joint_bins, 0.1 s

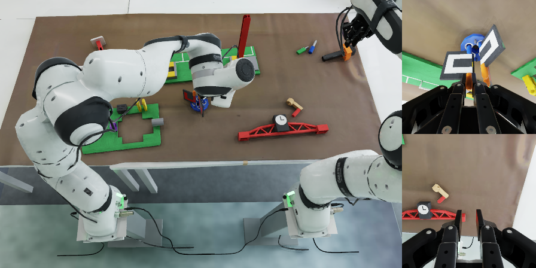R joints 14 -22 -23 -119 -9 99 -9, 443 -509 319, 0 0 -100, 8 -100 0, 22. L joints -41 9 -23 -117 38 116 61, 387 -7 128, 39 31 -87, -63 78 0, 11. Camera -249 16 1089, 42 0 -91, -2 -100 -1

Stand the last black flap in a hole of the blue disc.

128 128 128 128 128 128 128 66 128 129 128 128 129 129 127 1
